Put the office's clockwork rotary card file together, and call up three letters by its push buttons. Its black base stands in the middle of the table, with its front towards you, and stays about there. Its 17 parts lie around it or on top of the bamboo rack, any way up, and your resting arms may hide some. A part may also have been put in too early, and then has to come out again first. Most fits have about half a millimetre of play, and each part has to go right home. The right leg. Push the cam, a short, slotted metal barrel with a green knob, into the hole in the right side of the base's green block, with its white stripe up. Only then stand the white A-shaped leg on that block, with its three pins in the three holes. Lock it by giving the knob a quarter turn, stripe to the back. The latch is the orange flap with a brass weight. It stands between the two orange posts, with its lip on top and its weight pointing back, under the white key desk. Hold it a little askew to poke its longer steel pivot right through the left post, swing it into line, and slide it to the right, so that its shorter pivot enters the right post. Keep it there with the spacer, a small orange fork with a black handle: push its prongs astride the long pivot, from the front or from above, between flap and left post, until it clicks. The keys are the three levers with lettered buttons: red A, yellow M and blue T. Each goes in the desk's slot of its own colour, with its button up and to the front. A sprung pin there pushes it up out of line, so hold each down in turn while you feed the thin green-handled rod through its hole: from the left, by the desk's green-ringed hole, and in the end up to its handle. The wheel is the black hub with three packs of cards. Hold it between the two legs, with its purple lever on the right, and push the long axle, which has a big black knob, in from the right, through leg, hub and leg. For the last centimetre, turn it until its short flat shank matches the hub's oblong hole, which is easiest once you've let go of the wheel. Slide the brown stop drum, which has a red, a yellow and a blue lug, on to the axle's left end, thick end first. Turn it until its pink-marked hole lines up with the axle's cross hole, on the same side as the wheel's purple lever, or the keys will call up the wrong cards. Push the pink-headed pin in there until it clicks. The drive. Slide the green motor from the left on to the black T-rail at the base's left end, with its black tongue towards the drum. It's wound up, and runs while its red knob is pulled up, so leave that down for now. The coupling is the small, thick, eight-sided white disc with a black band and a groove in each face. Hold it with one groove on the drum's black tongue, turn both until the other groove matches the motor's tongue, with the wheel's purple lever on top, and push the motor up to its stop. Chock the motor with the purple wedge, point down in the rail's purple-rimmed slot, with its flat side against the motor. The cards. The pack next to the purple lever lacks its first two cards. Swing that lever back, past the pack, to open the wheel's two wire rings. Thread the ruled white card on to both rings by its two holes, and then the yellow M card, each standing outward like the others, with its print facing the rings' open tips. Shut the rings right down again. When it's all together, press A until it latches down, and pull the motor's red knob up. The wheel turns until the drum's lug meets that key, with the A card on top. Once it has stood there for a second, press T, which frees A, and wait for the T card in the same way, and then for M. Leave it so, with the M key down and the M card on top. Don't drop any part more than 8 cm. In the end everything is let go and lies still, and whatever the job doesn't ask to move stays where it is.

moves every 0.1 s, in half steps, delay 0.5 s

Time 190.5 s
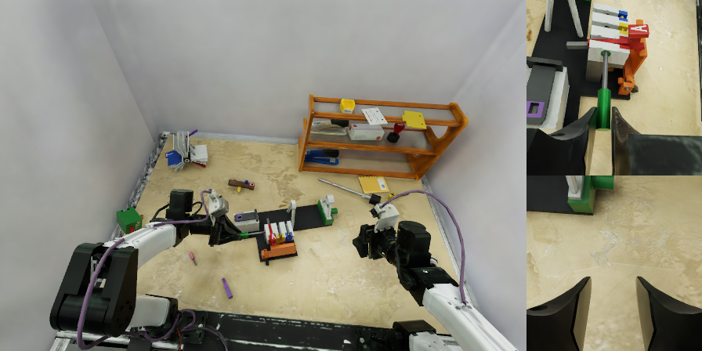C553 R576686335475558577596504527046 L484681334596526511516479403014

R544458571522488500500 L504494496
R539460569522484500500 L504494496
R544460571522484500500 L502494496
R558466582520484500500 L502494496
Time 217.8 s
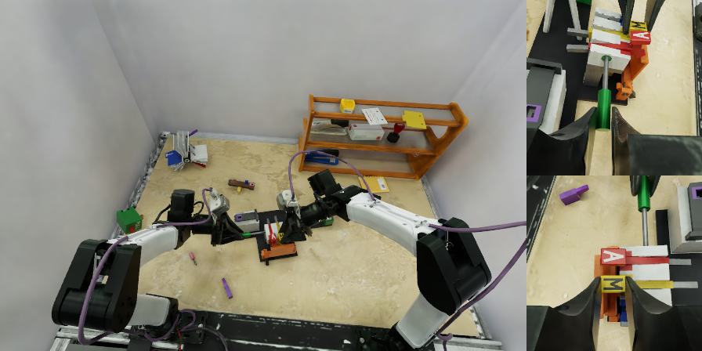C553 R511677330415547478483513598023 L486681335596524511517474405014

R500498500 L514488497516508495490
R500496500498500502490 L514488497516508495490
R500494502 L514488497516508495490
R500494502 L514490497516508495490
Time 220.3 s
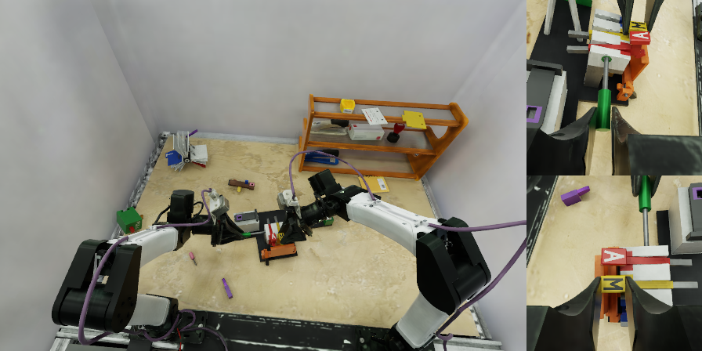C553 R511677330414547478482514597023 L486681335597523512517475405014

L520490498516506497490
L520490498516506497490
L520490498514508497490
L520490498516508497490
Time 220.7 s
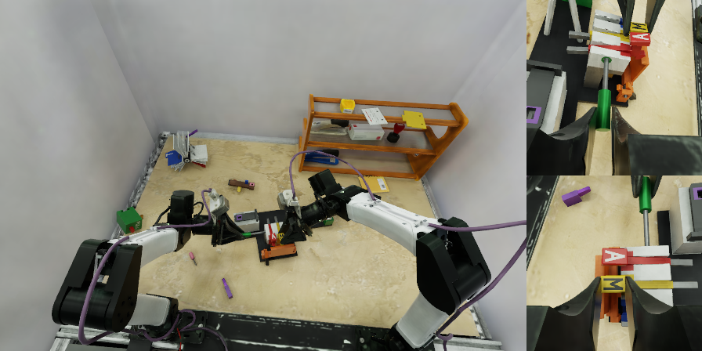C553 R511677330414546478482514597023 L486681335597522512517475405014

L520490498516508497490
L520490498516508497490
L520490498516508497490
L520490498516508497490
R500496500500502502490 L520490498516508497490
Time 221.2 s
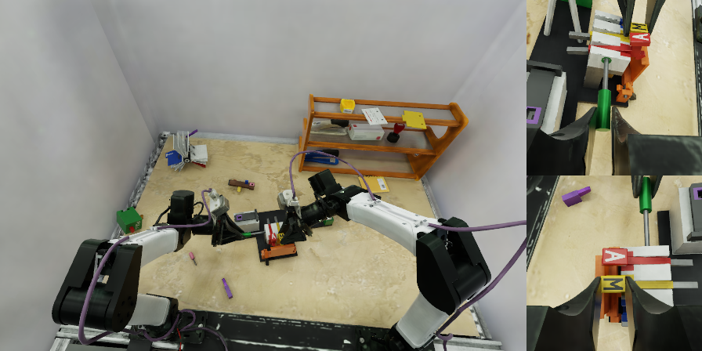C553 R511677329414546477482515597023 L486681335597522512517475405014

R500494500 L520490498516508497490
R500494500 L520490498516508497490
R500498500 L520490498516508497490
L520490498516508497490
L520490498516508497490
L520490498516506497490
L520490498516508497490
L520490498516508497490
L520490498516508497490
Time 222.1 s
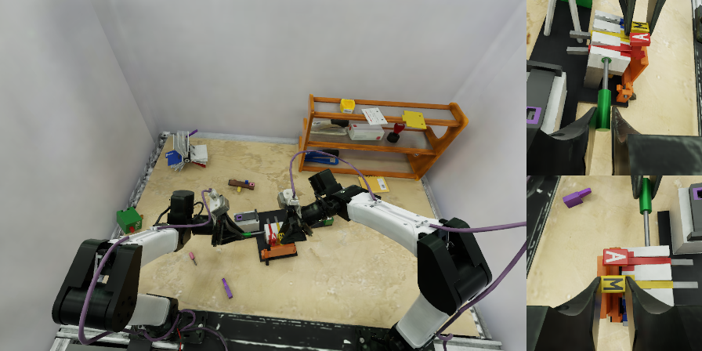C553 R511676329414546478483515597023 L486681335597522512517475405014

L520490498516508497490
L520490498514508497490
L520490498516508497490
L520490498516508497490
L520490498516508497490
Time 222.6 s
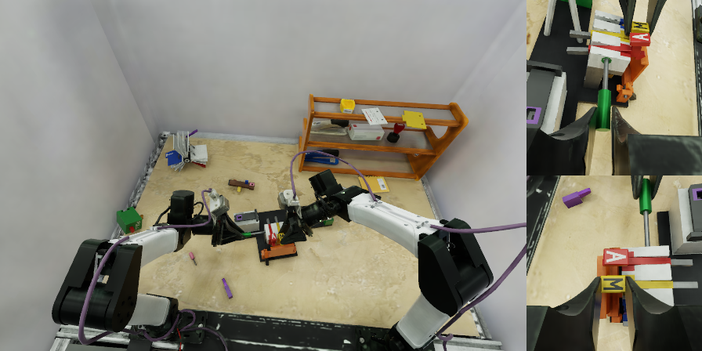C553 R511676329414546478483515597024 L486681335597522512517475405014

L514494499514504497490
L508498499512502497490
L504498500512502497490
L500500500512500497490
L502498500512502495490
L506496498514504495490
L508492497514504495490
L512490497514506495490
L514488497514508495490
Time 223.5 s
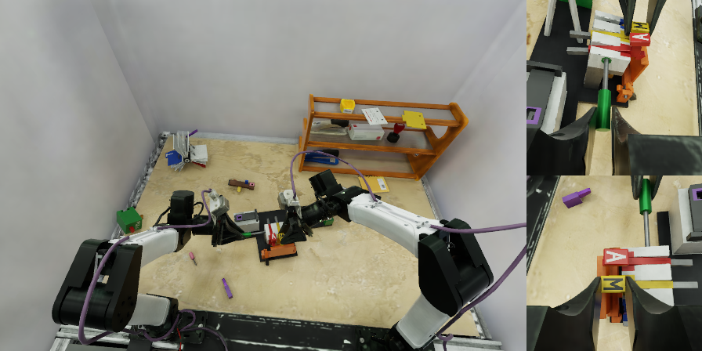C553 R511676329414546478483514597024 L486681335597522512517475405014

L516488497514508493490
L516488497514508493490
R500500502 L516488497514508495490
L514488497516508495490
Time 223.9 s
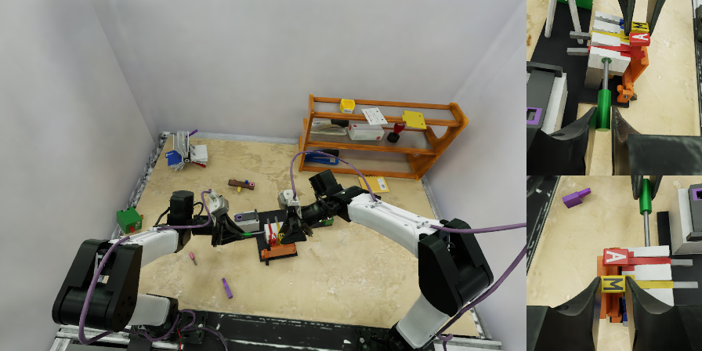C553 R511676329414546478483515597024 L486681335597521512517476404014

R500498502 L514488497516508495490
L514488497516508495490
R500496500 L514488497516508495490
L514488497516508495490
R500496498 L514488495516508495490
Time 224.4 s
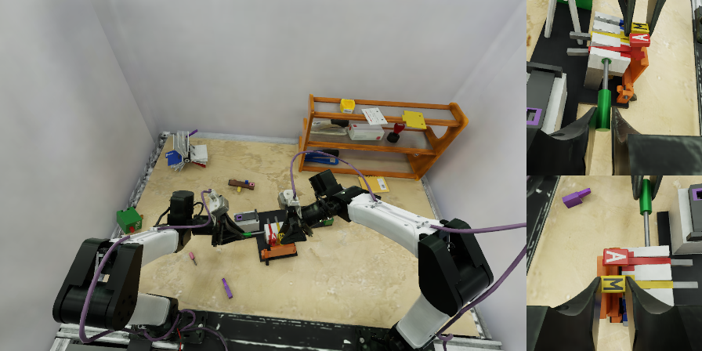C553 R511676329414546478483515597024 L486681335597521512517476404014

R500498498 L514488497516508495490
R500500496 L514488495516508495490
L514488495516508495490
R500502498 L514488495516508495490
L514488497516508495490
R500502500 L514488495516508495490
L514488495516508495490
R498502502 L514488495516508495490
L514488495516508495490
R498500502 L514488497516508495490
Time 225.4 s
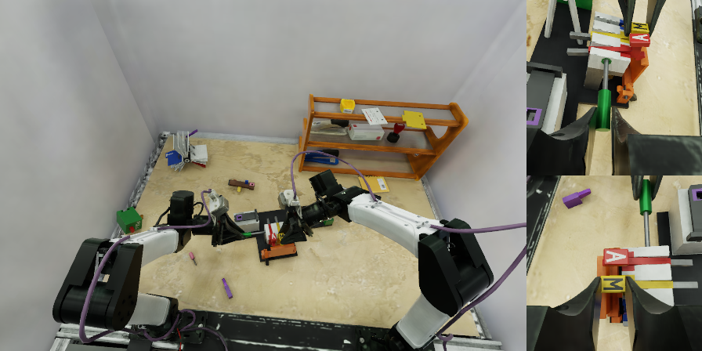C553 R511676329414545478483514597024 L486681335597521512517476404014

L516490497516506495490
R500500500 L520490498514506495490
L520490498514506495490
L518490499514506497490
L518490499516506497490
L518490499516506497490
L518490499516506497490
L518490499516506497490
L518490499516506497490
L518490499516506497490
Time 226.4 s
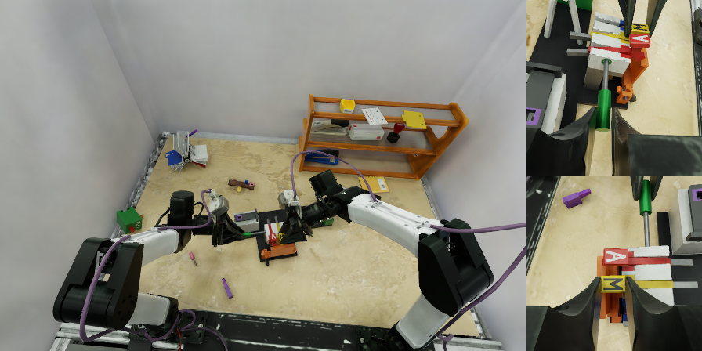C553 R511676329414545478483515597024 L486681335597520512517475405014

L518490499516506497490
L518490499516506497490
L518490499516506497490
L518490499516506497490
L518490499516506497490
L512494499516504497490
L506498500514502497490
L502498500514502497490
L500500500512500497490
L504498500512502497490
L508494497514504495490
L510492497514504495490
L512490497516506495490
L514488497516508495490
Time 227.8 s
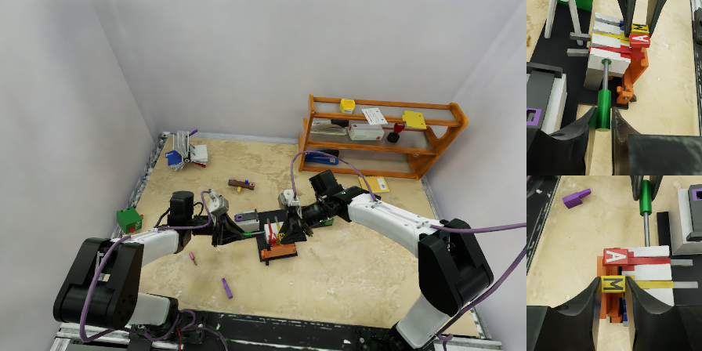C553 R511676329414545478483515597024 L486681335597520512517475405014

L518486497516508495490
R498500502 L516486497516508495490
L516486497516508495490
L516486497516508495490
